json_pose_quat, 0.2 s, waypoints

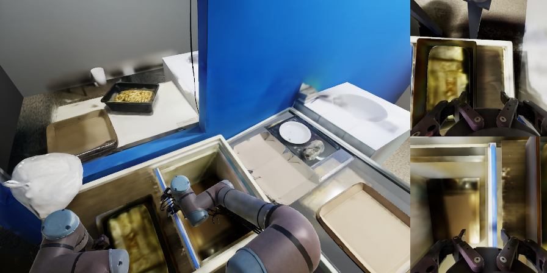R 605 49 284, 15 4 -99, -24 97 0, 88. L 437 408 441, 9 15 -99, -25 96 12, 87. Camera 105 52 1262, 71 -18 -68, -25 -97 0
{"right": {"position": [0.605, 0.049, 0.284], "rotation": [0.079, -0.121, 0.990, 0.009], "gripper": 0.088}, "left": {"position": [0.437, 0.408, 0.441], "rotation": [0.052, -0.123, 0.989, 0.069], "gripper": 0.087}}

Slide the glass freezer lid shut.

{"right": {"position": [0.608, 0.048, 0.279], "rotation": [0.080, -0.121, 0.989, 0.009]}, "left": {"rotation": [0.051, -0.127, 0.988, 0.069], "gripper": 0.088}}
